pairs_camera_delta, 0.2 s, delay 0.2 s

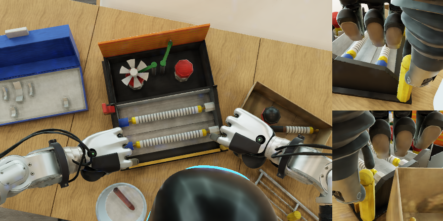R 122 66 793, -17 20 97, 81 58 2, 34, tips -13 -82 137, -13 -129 139, 0 -89 87, 13 -92 84, 29 -94 79. L -88 106 784, 13 31 94, 93 -36 -1, 25, tips -7 86 142, -9 123 145, 3 86 87, 16 91 87, 32 92 84. Camera 879, 3 -16 -99

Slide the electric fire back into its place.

R: position x=+1 y=+2 z=+5 rotation rx=+0.0 ry=+0.7 rz=+0.0 grip=-34 thumb thumb_x=+3 thumb_y=-9 thumb_z=-3 index index_x=+2 index_y=+11 index_z=-4 middle middle_x=+0 middle_y=+0 middle_z=+0 | L: position x=+0 y=-1 z=+0 rotation rx=+0.0 ry=+0.2 rz=+0.5 grip=-25 thumb thumb_x=+1 thumb_y=+4 thumb_z=-1 index index_x=+1 index_y=-6 index_z=-2
